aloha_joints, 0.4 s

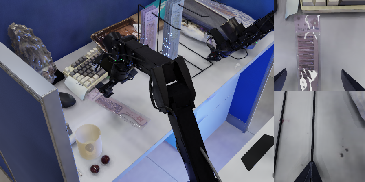R joints 4 103 49 5 -4 13, 420 -257 12, 61 10 -78, -5 -98 -17, 4. L joints -14 128 113 -54 -8 -21, 506 196 72, 34 2 -94, 13 -99 3, 87. Camera -135 694 843, 52 -49 -70, -69 -73 0
[-0.248, 2.229, 1.969, -0.936, -0.142, -0.360, 0.99, 0.065, 1.792, 0.848, 0.093, -0.067, 0.221, 0.05]

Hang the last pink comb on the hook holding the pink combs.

[-0.216, 2.314, 2.109, -1.084, -0.131, -0.338, 1.00, 0.065, 1.792, 0.848, 0.093, -0.067, 0.221, 0.00]
